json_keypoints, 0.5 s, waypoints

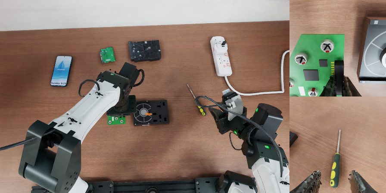R 272 -235 125, 74 34 -58, 42 -91 -1, 31. L 284 106 71, -3 0 -100, 4 -100 0, 9. Camera 69 25 788, 36 0 -93, -4 -100 -1
{"right": {"points": [183.7, -276.1, 194.5, 261.3, -211.5, 124.8, 282.7, -258.3, 124.3]}, "left": {"points": [288.0, 105.9, 191.4, 284.8, 92.0, 71.3, 283.7, 120.7, 71.5]}}

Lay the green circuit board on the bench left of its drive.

{"right": {"points": [183.7, -275.9, 194.5, 261.3, -211.1, 124.9, 282.8, -258.3, 124.3]}, "left": {"points": [290.6, 108.4, 160.2, 287.5, 99.3, 40.1, 287.2, 119.3, 40.3]}}
